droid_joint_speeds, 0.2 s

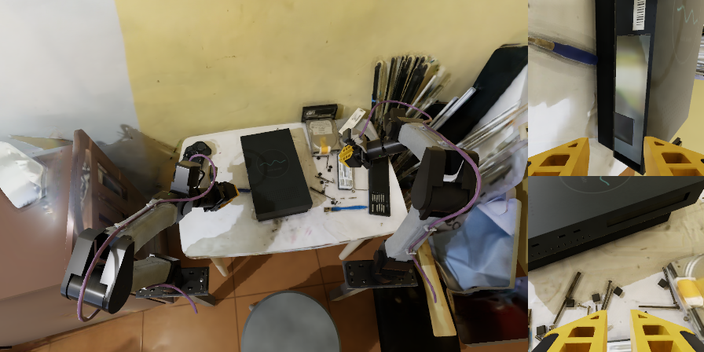R joints -8 104 71 -54 -51 -84, 346 -232 123, 14 77 -63, 98 -21 -4, 10. L joints -18 72 27 -7 36 -48, 239 129 92, 30 -71 -63, 14 -62 77, 31. Camera -141 40 915, 48 -1 -88, -4 -100 0

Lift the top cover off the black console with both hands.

[0.05, 0.27, 0.23, -0.33, -0.05, -0.51, 0.89, 0.02, 0.21, -0.11, 0.48, 0.20, -0.20, 0.67]
